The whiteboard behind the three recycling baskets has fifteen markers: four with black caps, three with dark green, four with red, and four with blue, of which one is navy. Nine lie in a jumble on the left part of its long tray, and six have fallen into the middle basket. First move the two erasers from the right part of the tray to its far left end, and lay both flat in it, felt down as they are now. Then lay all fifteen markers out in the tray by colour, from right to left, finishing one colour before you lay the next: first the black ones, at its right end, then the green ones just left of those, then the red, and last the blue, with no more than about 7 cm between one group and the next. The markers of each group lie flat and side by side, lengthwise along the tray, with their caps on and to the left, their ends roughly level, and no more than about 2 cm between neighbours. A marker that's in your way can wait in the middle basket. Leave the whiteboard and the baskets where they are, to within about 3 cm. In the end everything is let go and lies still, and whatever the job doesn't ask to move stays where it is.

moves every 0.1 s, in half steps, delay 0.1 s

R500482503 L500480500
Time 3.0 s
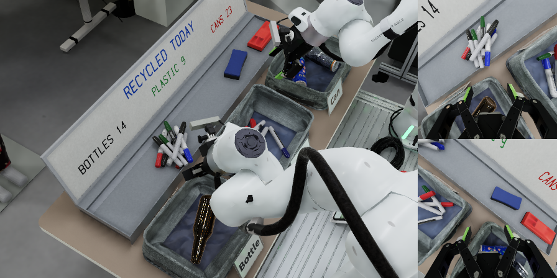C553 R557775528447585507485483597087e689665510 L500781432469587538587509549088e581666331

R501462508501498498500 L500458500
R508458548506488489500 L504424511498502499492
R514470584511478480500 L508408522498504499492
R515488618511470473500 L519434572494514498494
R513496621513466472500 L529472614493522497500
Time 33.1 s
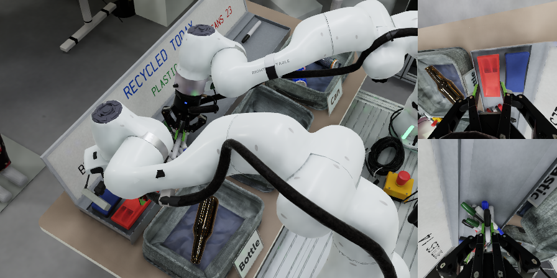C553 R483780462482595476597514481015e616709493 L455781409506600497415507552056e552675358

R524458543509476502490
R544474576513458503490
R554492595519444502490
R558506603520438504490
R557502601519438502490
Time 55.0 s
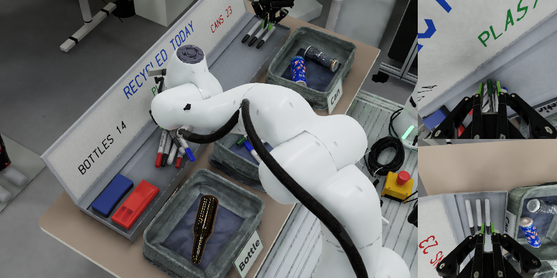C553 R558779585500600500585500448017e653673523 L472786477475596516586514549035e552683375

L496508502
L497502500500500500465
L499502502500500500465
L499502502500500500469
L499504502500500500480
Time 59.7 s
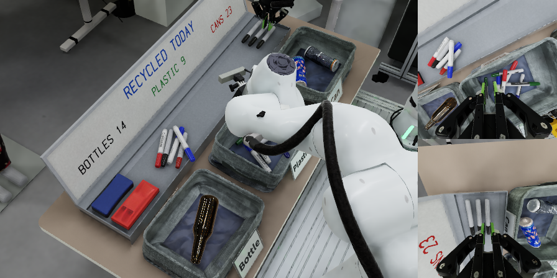C553 R558779585500600500585500448017e653673523 L522767463480595523580502560021e575667346

L397470478488518490509
L391510479488518490511
L394528481490518490500
L413540486492516491500
L428540488493512492500
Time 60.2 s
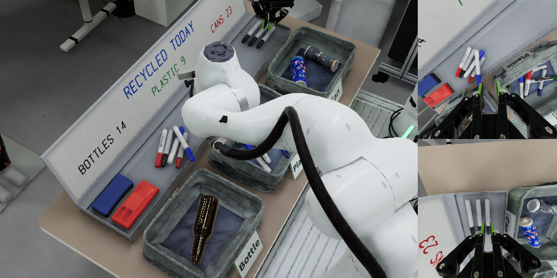C553 R558779585500600500585500448017e653673523 L495769456490598516588501547036e568669352

L455530495495510493500
L470524499498508496500
L487510500
hold
L503498503
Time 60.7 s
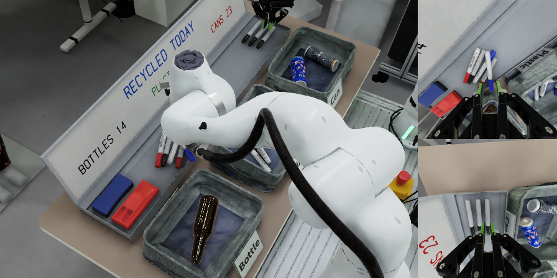C553 R558779585500600500585500448017e653673523 L488774455493599513591500542036e562672358

hold
hold
hold
hold
hold
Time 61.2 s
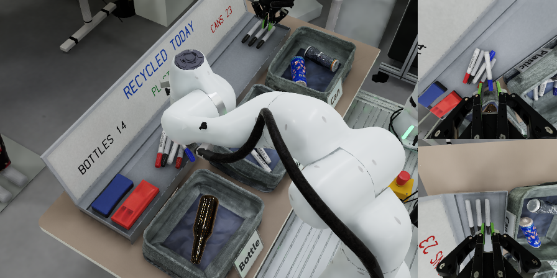C553 R558779585500600500585500448017e652673523 L488774455494599514591500542036e562672358

R490500484499498502500 L499518502
R478500470 L498536506
R458498440496494505500 L495552509
R447498426495492506500 L494552511
R432500409492490509500 L497538507
R426500404492488509500 L498528506
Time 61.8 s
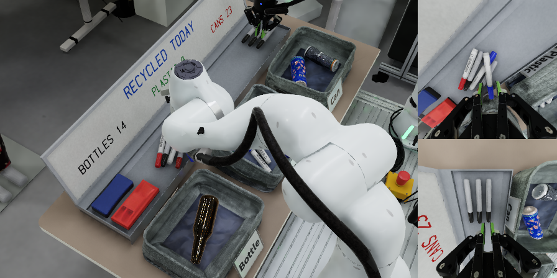C553 R545779566495600496589502454017e650674520 L488785456494599513591500542036e560674362

R424500400492488509500 L499514504
R426498401494488508500 L497508503
R427498402494490511500 L499502502500500500464
R424498400494490511500 L499504502500500500464
R426498401494488511500 L499504502500500500469
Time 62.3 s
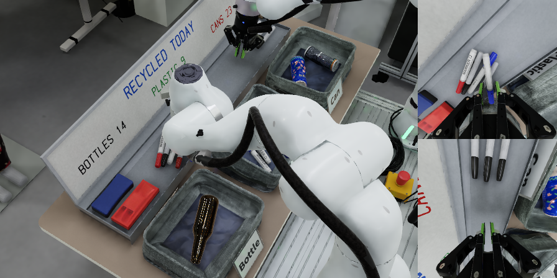C553 R528779542489599490593507463017e644677516 L488786457494599513591500542021e559674363

R424498403494488508500 L499502502500500500479
R424498403495490509500 L497486503500500500486
R426498401494490511500 L497470503500500500486
R424496400494490511500 L490444487498502499486
R426498401494488511500 L481432469
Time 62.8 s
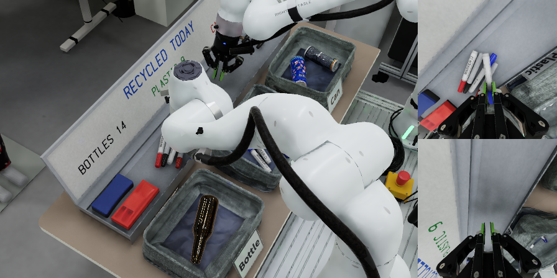C553 R509778516482597484595513473017e635683510 L487781457494599514591500542014e560673361

R423498401495488509505 L455428438493506499490
R424498400494490511505 L440434418491510498490
R423496401494490511500 L429452404490510497490
R423496404496490512500 L426468401491512498490
R430496412497490510500 L425494398490512497490
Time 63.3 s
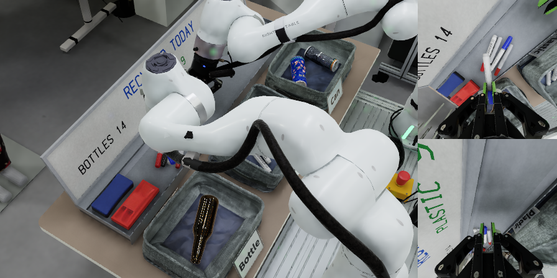C553 R490778489475594478596521483022e625693505 L472766436497600508594500534014e560671354

R438496421497492507500 L423506399490512497490
R456496449496494505500 L429518409490512497490
R470496468 L438520421491510498490
R487496487 L459516446494506498490
R497496495 L469510462496504499490
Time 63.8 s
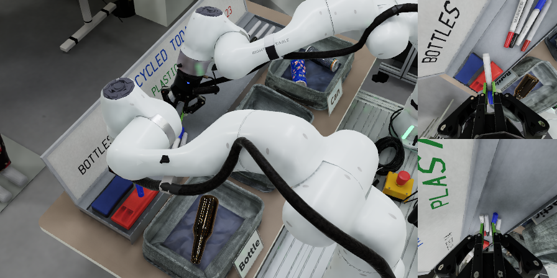C553 R480778476473593475596525487022e617703501 L455770413500600500597500526014e555672353

L487504487
R500498503 L495502496
hold
hold
hold
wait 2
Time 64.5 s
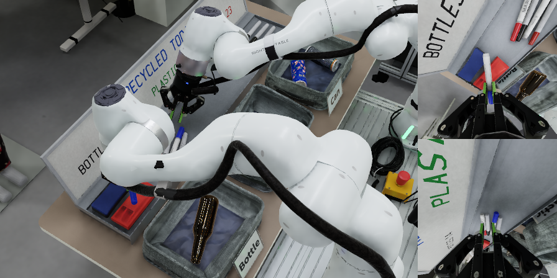C553 R480777476472593475596525486022e617704501 L454770411500600500597500525014e553673354

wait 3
R495516496500500503500
R488532493
R483546489502498501506
R482546488502498501506
R483532489502500501505
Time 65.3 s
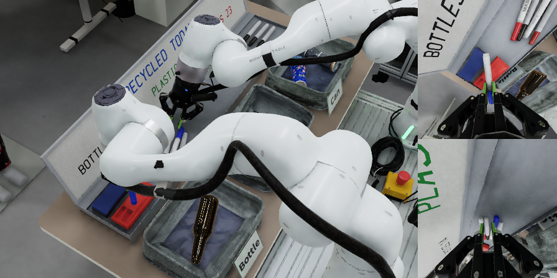C553 R478785474472593475596525487028e615707501 L454770411500600499597500525014e553673354

R488524493
R491514495
R494508498
R496504499500500500472
R496506499500500500472
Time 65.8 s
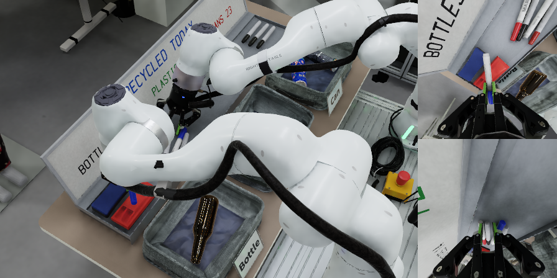C553 R476788473472593476596526487026e613711500 L454770411500600499597500525014e553673354

R496506499500500500474
R498506499500500500484
R498488499500500500489
R498472499500500500489
R515458517498502499489
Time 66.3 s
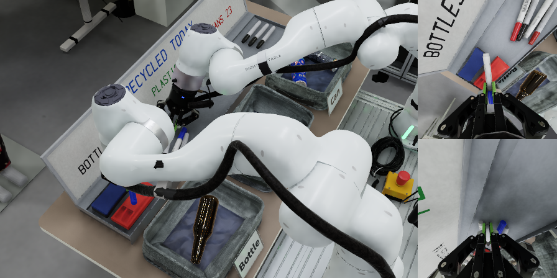C553 R476785473472593475596526487011e615707501 L454770411500600499597500525014e553673354

R529456537
R557476572498506496490
R573494588497508495490
R583506601496510492490
R582500600497508495490
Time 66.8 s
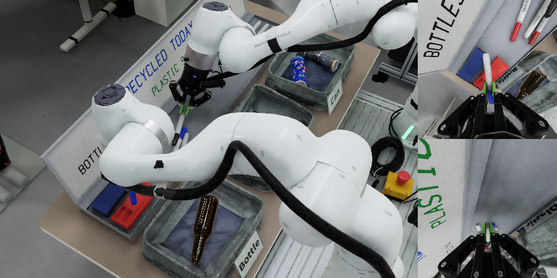C553 R490781491475594475596521480011e623695506 L454770411500600499597500525014e553673354

R578498597497508495490
R581500597497510495490
R581502597497510495490
R581500597497508495490
R581500597497508495490
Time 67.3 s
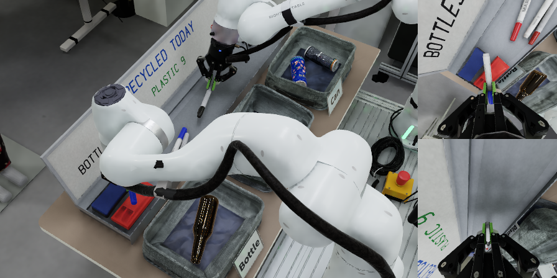C553 R513781520479595475595514471011e637681514 L454770411500600499597500525014e553673354

R580498598497510495490
R578498597497510495490
R580498595497508495490
R578500597498508493490
R578498597498510493490
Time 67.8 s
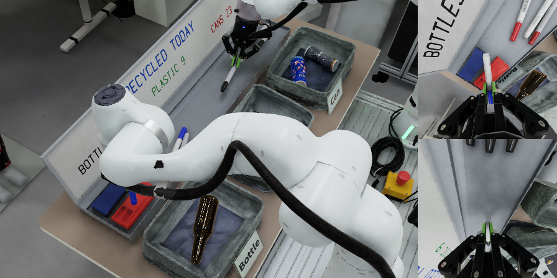C553 R531781544482595475593508463011e647675520 L454770411500600499597500525014e553673354

R580498598498510493490
R580498598497508495490
R580500598497508495490
R578500597498508493490
R577498596499508494490
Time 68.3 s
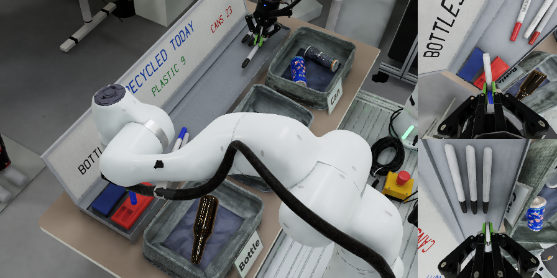C553 R552781570485596474589501455011e654673525 L454770411500600499597500525014e553673354

R577496596499510494490
R570498588499508494490
R564500577498506493490
R538498554498504496490
R527500540500504497490
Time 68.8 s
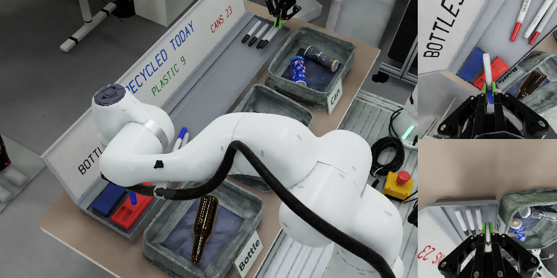C553 R570781591489596474586496448011e657672529 L454770411500600499597500525014e553673354

R507500516
R502500504
hold
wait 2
R499516502500500503490
R500534500502500504490
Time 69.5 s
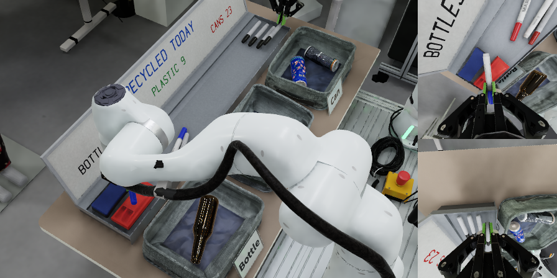C553 R571783593488596475585497448011e656673530 L454770411500600499597500525014e553673354

R499540502
R499532502
R496510502
hold
R499500502500500503514
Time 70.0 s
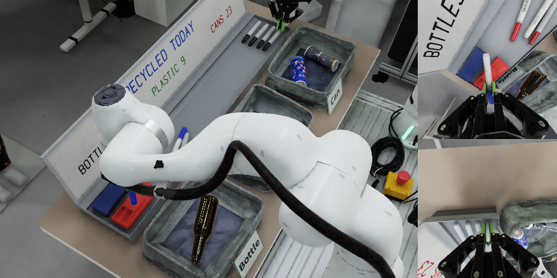C553 R571788593488596476585498448011e655674531 L454770411500600499597500525014e553673354

R499498502
R500486500
R500472497500500500496
R501456493500496500489
R500448487500492500491
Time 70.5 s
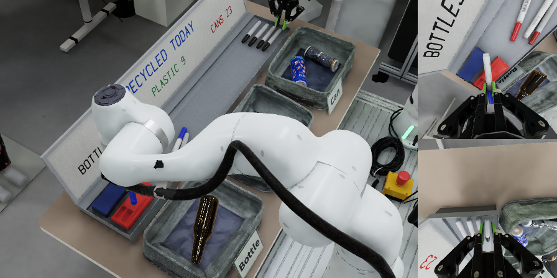C553 R571782592486596475586499449014e659672529 L454770411500600499597500525014e553673354

R494440457503472505500
R491436426508454509500
R487432402508442512500
R489432399510438513500
R490440402508438512512
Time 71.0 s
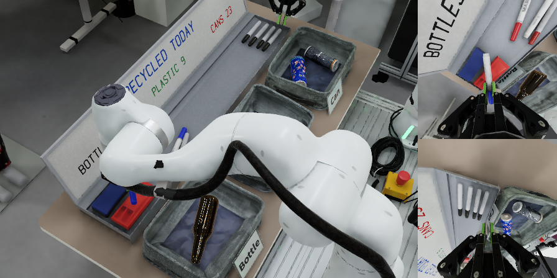C553 R567764571488596476599511495015e669668523 L454770411500600499597500525014e553673354

R488446400510438513512
R488460397508438512518
R487468399507438513509
R485484398507436513508
R482492398507436513500
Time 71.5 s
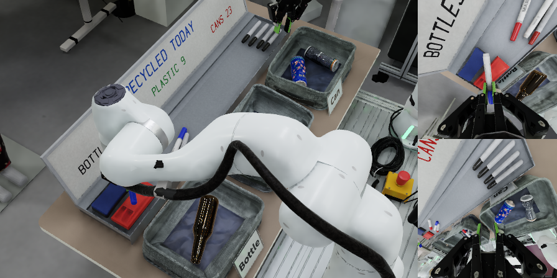C553 R563755547490597476586520547035e677665517 L454770411500600499597500525014e553673354

R482500398508438512500
R481502397508438512500
R482504398507438513500
R482508398507438513500
R484520402507438513500
